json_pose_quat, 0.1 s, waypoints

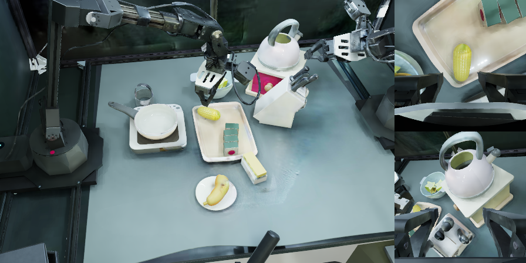R 104 -218 197, 65 51 -57, 34 -86 -37, 62. L 112 63 80, 0 0 -100, -86 51 0, 47. Camera -663 212 786, 67 -10 -73, -14 -99 0
{"right": {"position": [0.104, -0.218, 0.197], "rotation": [0.249, -0.882, -0.084, -0.392], "gripper": 0.062}, "left": {"position": [0.112, 0.063, 0.080], "rotation": [0.000, -0.497, 0.868, -0.003], "gripper": 0.047}}

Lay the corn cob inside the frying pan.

{"right": {"position": [0.104, -0.218, 0.198], "rotation": [0.250, -0.881, -0.085, -0.392]}, "left": {"position": [0.111, 0.067, 0.058], "rotation": [0.000, -0.495, 0.869, -0.003], "gripper": 0.049}}
